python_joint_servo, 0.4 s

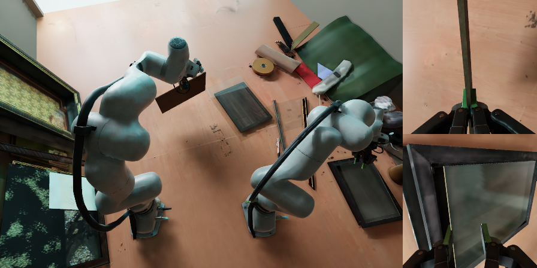R joints -35 43 -28 -96 -19 121 34, 213 -907 69, -59 -13 -80, -79 -14 60, 45. L joints 21 2 -41 -115 9 128 38, 581 120 304, 22 2 -98, -85 -50 -20, 6. Camera -187 40 1168, 48 -2 -88, -1 -100 2
right.servo_j([-0.609, 0.757, -0.496, -1.668, -0.323, 2.115, 0.596])
right.gripper.move(0.045)
left.servo_j([0.370, 0.041, -0.712, -2.005, 0.149, 2.232, 0.662])
left.gripper.move(0.006)

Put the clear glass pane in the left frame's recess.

right.servo_j([-0.655, 0.745, -0.462, -1.678, -0.275, 2.140, 0.555])
left.servo_j([0.276, 0.070, -0.746, -2.074, 0.333, 2.451, 0.430])
left.gripper.move(0.000)
